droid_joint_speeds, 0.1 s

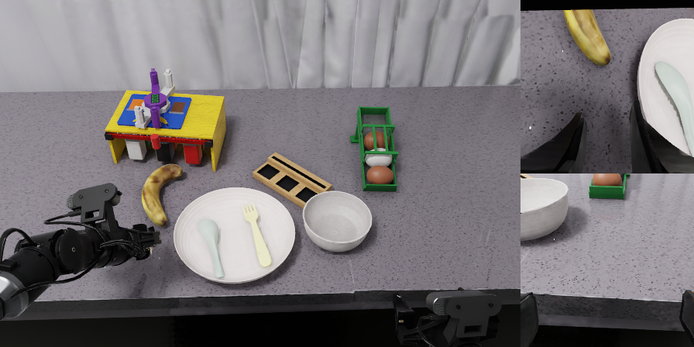R joints 6 1 2 2 21 1, 177 -275 39, 94 10 -34, 9 -100 -3, 100. L joints -12 59 -32 -22 24 0, 273 201 66, 66 -28 -70, -5 -94 33, 36. Camera -251 0 726, 72 0 -69, 0 -100 0

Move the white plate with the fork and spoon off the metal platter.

[0.00, 0.00, 0.00, 0.00, 0.00, 0.00, 0.00, 0.03, 0.22, -0.07, -0.37, 0.03, 0.27, 0.65]
